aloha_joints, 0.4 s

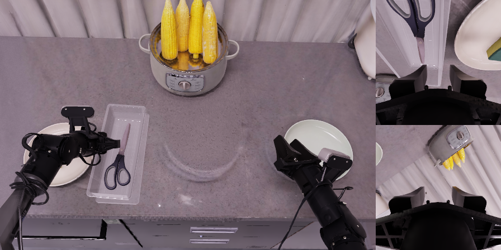R joints -4 61 -29 -55 -26 85, 337 -245 196, 94 27 -19, -12 81 57, 52. L joints -9 91 -67 -2 40 -6, 392 229 94, 51 -10 -86, 6 99 -9, 39. Camera 16 -8 856, 49 -1 -87, 0 -100 1
[-0.165, 1.591, -1.166, -0.040, 0.704, -0.111, 0.45, -0.071, 1.062, -0.509, -0.961, -0.452, 1.475, 0.61]

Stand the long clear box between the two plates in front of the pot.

[-0.154, 1.631, -1.052, -0.056, 0.569, -0.080, 0.45, -0.071, 1.062, -0.509, -0.961, -0.452, 1.475, 0.61]
